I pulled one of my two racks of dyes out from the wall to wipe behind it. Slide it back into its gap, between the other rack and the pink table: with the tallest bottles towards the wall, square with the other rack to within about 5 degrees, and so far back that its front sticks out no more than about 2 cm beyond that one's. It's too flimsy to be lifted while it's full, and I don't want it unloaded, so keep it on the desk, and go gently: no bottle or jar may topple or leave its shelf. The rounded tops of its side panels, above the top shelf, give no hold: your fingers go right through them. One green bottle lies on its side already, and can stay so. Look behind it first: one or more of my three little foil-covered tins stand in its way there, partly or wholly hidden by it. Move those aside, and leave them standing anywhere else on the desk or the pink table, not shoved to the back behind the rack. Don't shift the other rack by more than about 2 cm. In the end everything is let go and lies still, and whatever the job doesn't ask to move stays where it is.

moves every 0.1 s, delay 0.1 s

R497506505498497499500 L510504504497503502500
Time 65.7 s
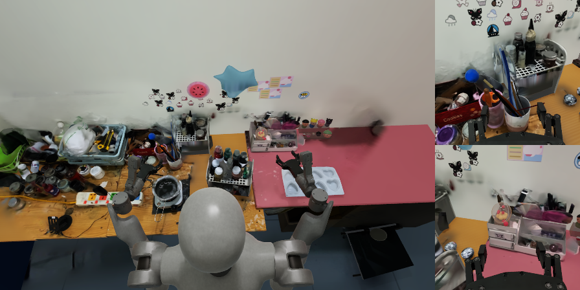C556 R570731390473523593596497529071e560763270 L413736389527526593596499472071e421764269

R494513510497493497500 L521509508494505504500
R490520516495489496500 L532512512491508506500
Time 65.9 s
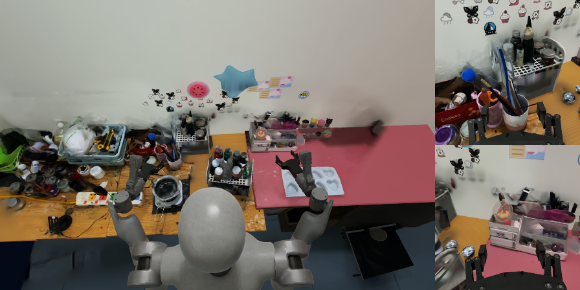C556 R569734392469525592594496533071e563763271 L417738390529531591595500469071e419764270

R488525520493487495500 L538514515489510507500
R487525522493485494495 L539515516489511508500
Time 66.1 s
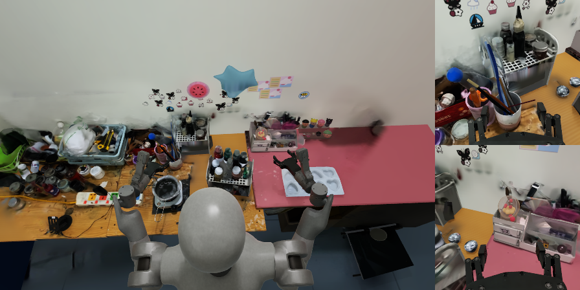C556 R566739395461531587590495542071e569761274 L425741393534540585593502463071e414762275

R487526522493485494495 L539515516489511508500
R488526522493486495495 L537517516488511508495
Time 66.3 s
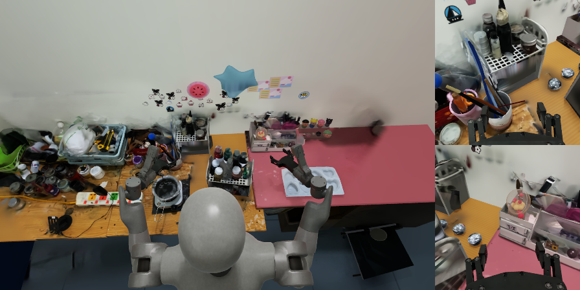C556 R563745400453537580585493553067e575758279 L433745396538549579589503455071e410759281

R488526521493486495500 L536517516488511508495
R488526522494486494500e530477527 L533519516489510508495
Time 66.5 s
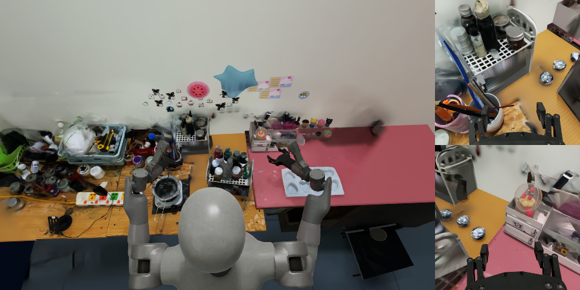C556 R560750404446543573578493562065e580755284 L441749400541558571585504448067e406756289

R488526522494486494500e529474529 L532520515489510508500
R487528521492486494500 L530522515488510508500
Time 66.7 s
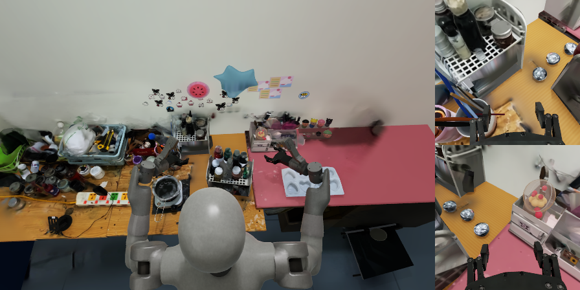C556 R557756408441548565571493570065e585750290 L447754403542566563581504441065e406753297

R483526521493485494500 L531522515488510507500
R477526520494486494495 L534523515488510505500
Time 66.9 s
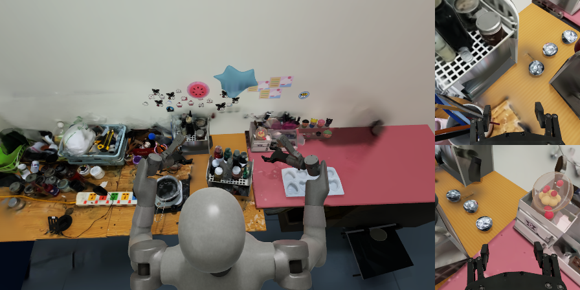C556 R553762412436554555562494578065e587746298 L453759405543573553576502435065e408750305

R472527519493486495495e499476540 L527525516489510508500
R462525515494487496500e495479536 L527524516489511508495
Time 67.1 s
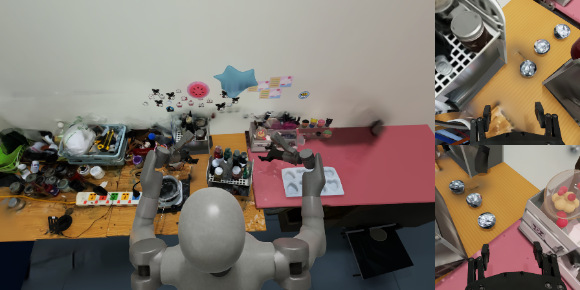C556 R547768416433558545554496584061e587742306 L459764408542579543571500430065e410746312

R461524511495490495500 L527524516489510508495e507465539
R456521507496491496500 L525523515489509508495e511463538
